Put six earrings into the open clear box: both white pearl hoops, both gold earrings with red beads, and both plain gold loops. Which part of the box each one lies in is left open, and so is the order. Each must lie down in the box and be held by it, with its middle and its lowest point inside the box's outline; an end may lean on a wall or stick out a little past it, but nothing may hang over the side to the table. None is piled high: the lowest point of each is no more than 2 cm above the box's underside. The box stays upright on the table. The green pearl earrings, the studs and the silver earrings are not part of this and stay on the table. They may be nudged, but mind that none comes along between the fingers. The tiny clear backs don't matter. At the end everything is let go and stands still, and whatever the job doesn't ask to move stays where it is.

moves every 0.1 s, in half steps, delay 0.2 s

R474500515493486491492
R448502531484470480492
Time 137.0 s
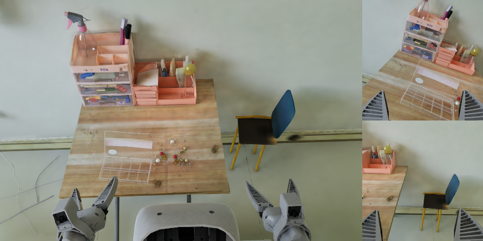C549 R565705369498538593600497503119e553657209 L437706365496538593594469516119e456658205

R432496546482460474485
R427492552483458472490
R428488557484458470485
R430486560485458468491
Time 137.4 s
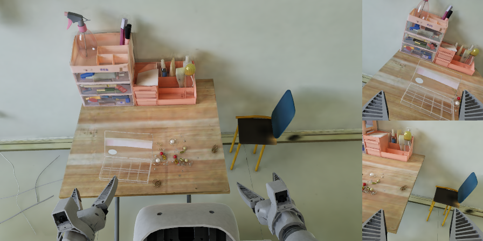C549 R554708374486551585596486524102e567672220 L437706365496538593594469516119e456658205

R427490560495450474486e657558733
R467486549499470483491e652492675
R496490531492492486500e649452661
R476494534484482477500e663406756
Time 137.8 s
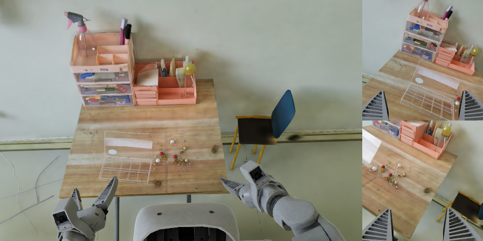C549 R540708381472560574582475551081e590693255 L437706365496538593594469516119e456658205

R457496546477468464490e663356822
R450492562471456454490e637320873
R454490577468448443485e600282897
R479484600470446432491e561240892
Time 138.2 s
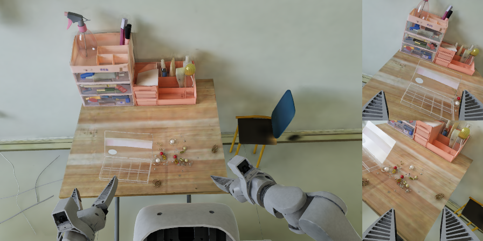C549 R528711383464565567575477562071e604689277 L437706365496538593594469516119e456658205

R500484617470446427485e520204873
R510484629470444419491e483168848
R516488640469442415489e441158823
R517488649470436409494e401146796
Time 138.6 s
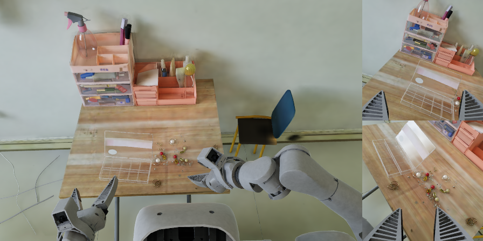C549 R508713384455574549552477582049e608678313 L437706365496538593594469516119e456658205

R520488662472434405500e364132764
R519488670474430401500e325130731
R528490681480426399500e286150690
R540486694485424397500e251194646
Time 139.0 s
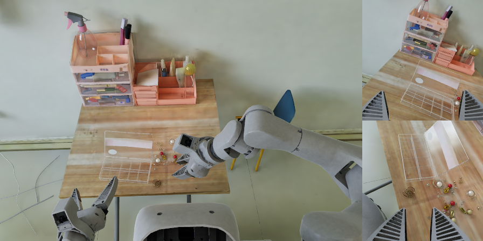C549 R492718387455586525525485596040e599659341 L437706365496538593594469516119e456658205

R557482696495428402500e243256597
R566478687498432410500e240326554
R573464659506448427500e298378524
R567450621509464447500e362418506
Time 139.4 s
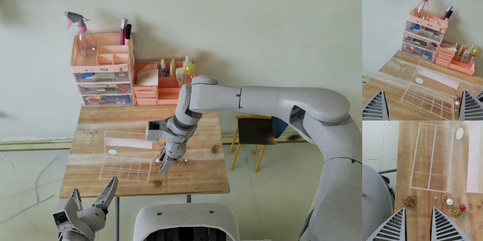C549 R481724395469595503496496600040e579636361 L437706365496538593594469516119e456658205

R534448573511480471500e426454497
R500472526507494492500
R500494503
R502496503
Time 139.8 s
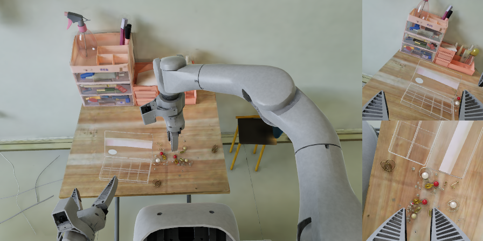C549 R490720414499600501472499596040e554621364 L437706365496538593594469516119e456658205

R502496503
R502498503
R502498503
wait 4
R482512499500510503500
R462524497499522506500
R442544487497532510495
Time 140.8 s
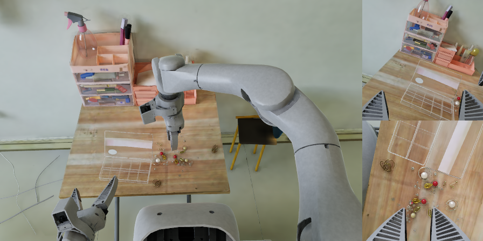C549 R490720415500600502474498596040e553622363 L437706365496538593594469516119e456658205

R438556482497536510495
R448556482496530508500
R458550482495524507500
R475530487495514504500
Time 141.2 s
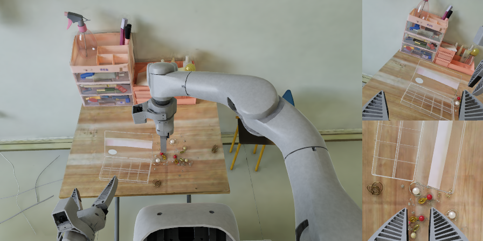C549 R480726415495600503495497600035e546628362 L437706365496538593594469516119e456658205

R487516487497504502500
R493506491
R494504492
R494504492
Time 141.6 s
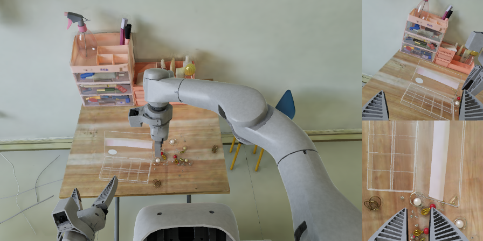C549 R477731414494600503503498600035e541633361 L437706365496538593594469516119e456658205

R494504492
R496504495
hold
hold
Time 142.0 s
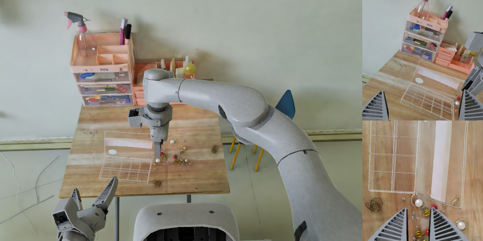C549 R476731414493600502503498600035e541634361 L437706365496538593594469516119e456658205

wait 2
R497526500
R494552499
R496554498
R500546497
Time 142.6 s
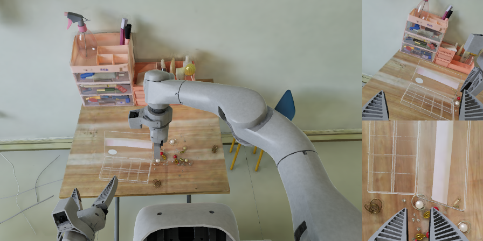C549 R476734414493600501504499600035e541635360 L437706365496538593594469516119e456658205

R501532502
R502524503
R502514503
R502510503
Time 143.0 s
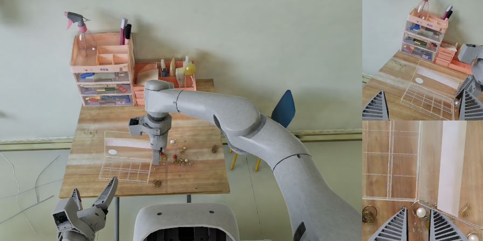C549 R475742413492600501504499600035e539641358 L437706365496538593594469516119e456658205

R504506505502500499495
R505504503502500499495
R505502503500500497492
R504502502500500497492e495508497
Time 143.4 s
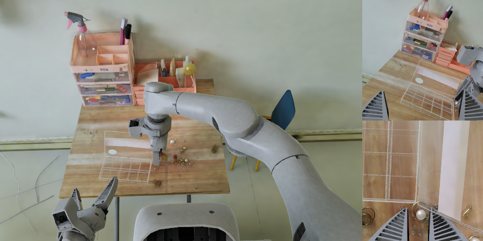C549 R475743413492600501504499600031e538642358 L437706365496538593594469516119e456658205

R501502502502498499492
R499502496498500501492
R502500503500500500492
R501500502500500500494
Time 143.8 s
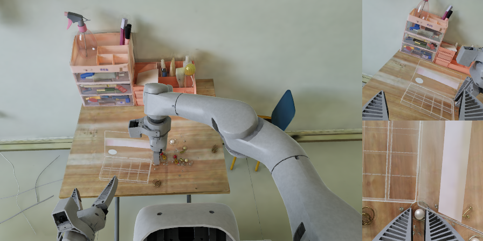C549 R475744413493600502503499600018e538643358 L437706365496538593594469516119e456658205

R499500498500500500495
R500500500500500500495
R500500500500500500495
R502490493500500500506
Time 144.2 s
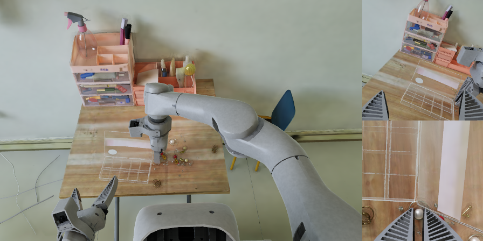C549 R475744413493600501504499600014e538643358 L437706365496538593594469516119e456658205

R505482486
R507464474500500497500
R507450464
R492446441503498495500
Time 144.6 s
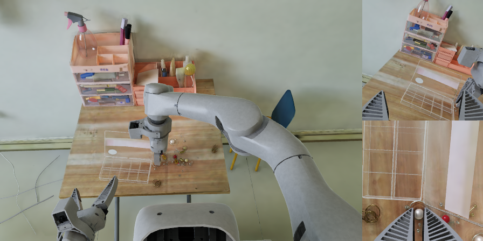C549 R475743411493600501503500600014e540642359 L437706365496538593594469516119e456658205

R481450424502496493500
R459478435501496492500
R446502464501496492500
R450514491
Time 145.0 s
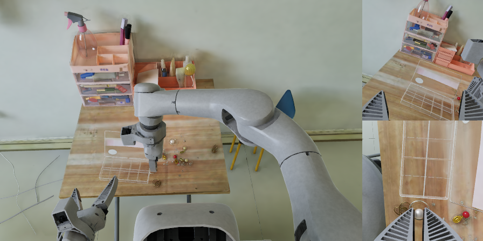C549 R472734397497600501501499600014e541636360 L437706365496538593594469516119e456658205

R463518508
R483512511
R493506501
R500502500
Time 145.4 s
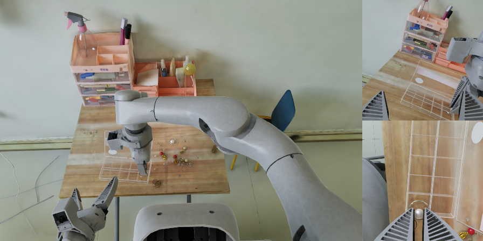C549 R464736395500600501500499600014e531637356 L437706365496538593594469516119e456658205

hold
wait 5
R500508500
R500514500
R500512500500500500514
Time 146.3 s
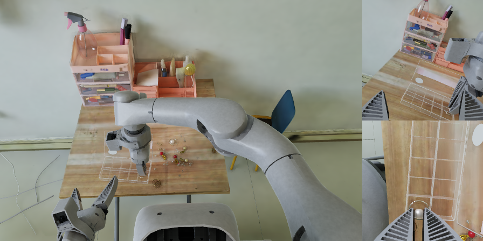C549 R464736395500600501500499600014e530638355 L437706365496538593594469516119e456658205

R500506500500500500509
hold
hold
hold
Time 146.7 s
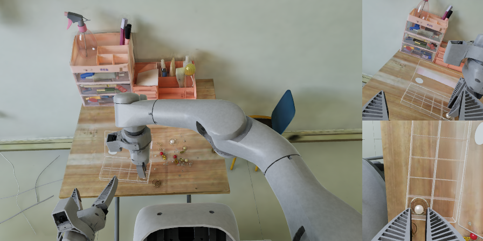C549 R464738395500600501500499600023e529639355 L437706365496538593594469516119e456658205

hold
R504486499
R509472498
R531460488500508500524
R551460478500516500524
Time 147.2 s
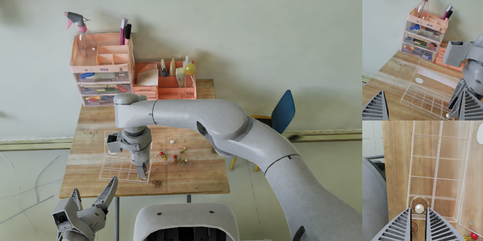C549 R464738395500600501499499600023e530639355 L437706365496538593594469516119e456658205

R561480478502518499517
R556502477500514500506
R533500497502506499500
R516494508
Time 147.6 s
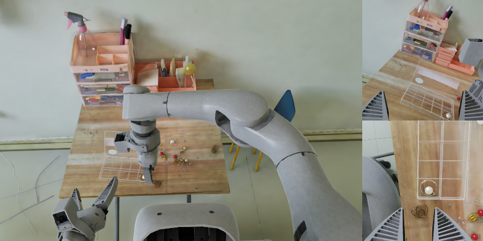C549 R471733390500600500507500600047e539635360 L437706365496538593594469516119e456658205

R502492503
R501494502
R501494502
hold
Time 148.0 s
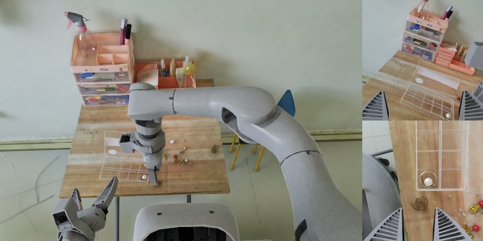C549 R475734390500600501510499600049e543634361 L437706365496538593594469516119e456658205

hold
hold
hold
R500528500500516500495
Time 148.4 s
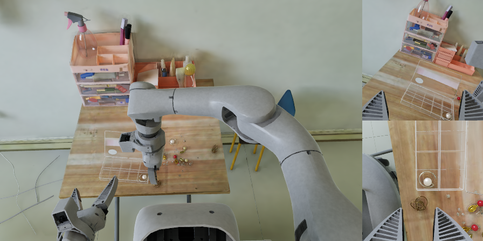C549 R475733390500600501510499600049e543633361 L437706365496538593594469516119e456658205

R500554500500530500495
R503558500502522499500
R502548496500508500500
R498534491e497498500
R496524495e496484501
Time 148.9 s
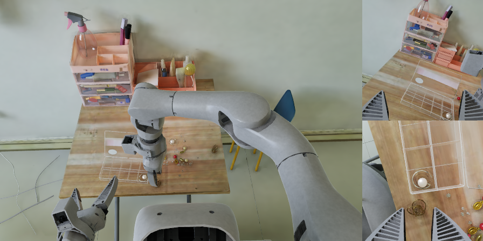C549 R476741391501600502523498597044e541637360 L437706365496538593594469516119e456658205

R491504512
R495504509
R497504505502500499495
R497502502502500499495e493488501
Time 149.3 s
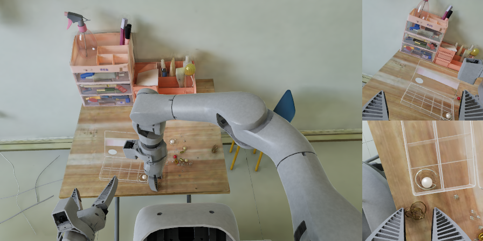C549 R476745389500600501524499597044e541637360 L437706365496538593594469516119e456658205

R497502500500500500492e496488501
R497498502501500502492
R496498501500500500492
R496500501500498500492
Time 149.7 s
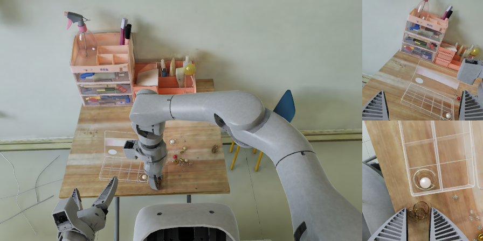C549 R476745390501600501524499597034e540636360 L437706365496538593594469516119e456658205

R497500500500498500495
R501500502502500499495
R502486503503500500506
R504474499
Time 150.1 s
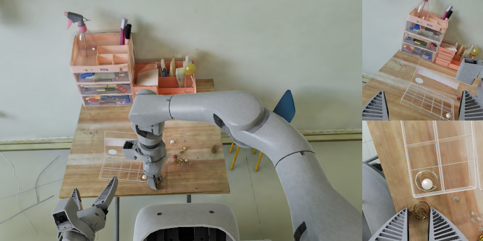C549 R475745390501600500524499597032e540636360 L437706365496538593594469516119e456658205

R481452508502506506500
R458436515504510512500e501452504
R426448525505514516500e479464496
R398462542509516518500
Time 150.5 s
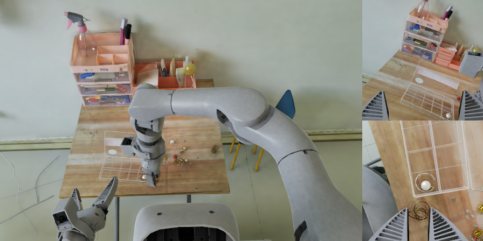C549 R474741390499600502525498597032e541633361 L437706365496538593594469516119e456658205

R387490528508516519500
R391514514505514519500
R421526503501510512500
R444526496501506507500
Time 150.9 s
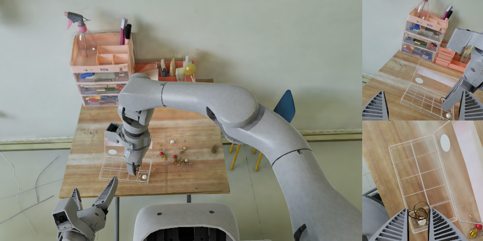C549 R455733397486599508537497593032e534631358 L437706365496538593594469516119e456658205

R472518494
R491512495
R499508498
R500506500
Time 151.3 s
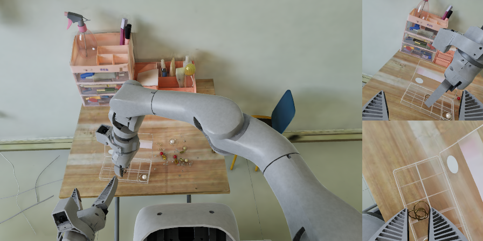C549 R446736397482598510541499591032e528635355 L437706365496538593594469516119e456658205

R502506499
R500506497
R500504497
hold
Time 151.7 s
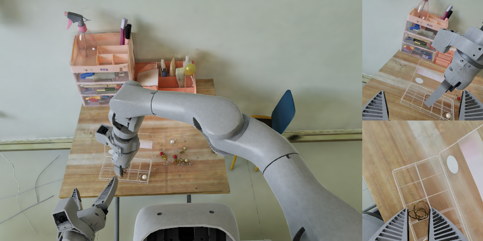C549 R446736397482598510541498591032e527636355 L437706365496538593594469516119e456658205

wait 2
R503508500
R506514498
R506510498500500500514
R502504499498500501508
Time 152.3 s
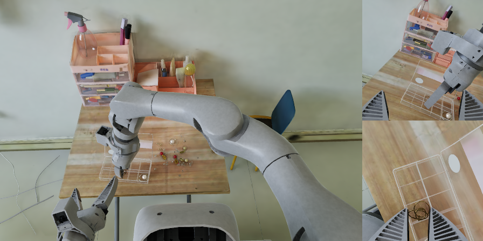C549 R446737397482598510541498591032e528636355 L437706365496538593594469516119e456658205

hold
hold
hold
hold
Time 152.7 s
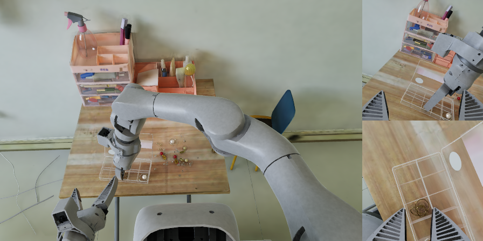C549 R446738397482598510541499591040e529637355 L437706365496538593594469516119e456658205

R516484498
R531470494
R562454515501506502500
R592450540504510502500
R607458569507512502500
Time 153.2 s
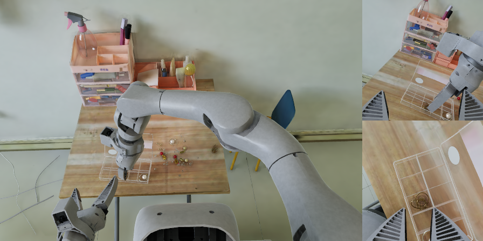C549 R450736396481598509541499591040e535635358 L437706365496538593594469516119e456658205

R603466579505512503500e594462520
R597478592505512503500e575470512
R593484600505512503500
R583496600505512503495
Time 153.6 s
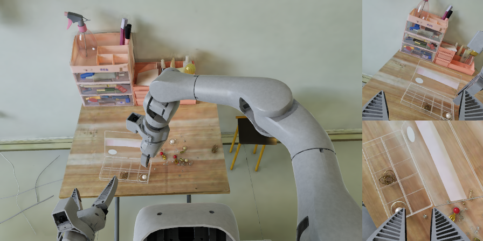C549 R471730408481597513548498588040e553630363 L437706365496538593594469516119e456658205

R579502604505512503495
R556506588505510503500
R541508572502508503500
R517508535
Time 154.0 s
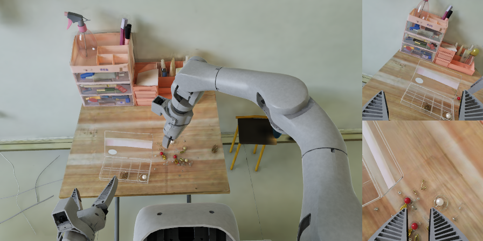C549 R487731428480596518554496584035e561629364 L437706365496538593594469516119e456658205

R500502510
R493500498
hold
hold
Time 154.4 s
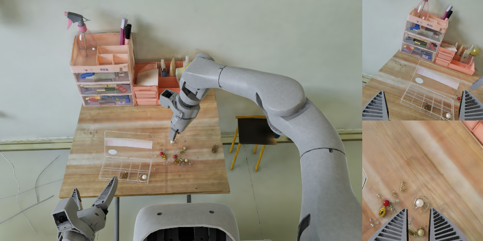C549 R491732435480596519557496582035e561631364 L437706365496538593594469516119e456658205

hold
R491524505498506501500
R487550510495512504500
R487554505495510504500
R487544500497504502500
R491530502
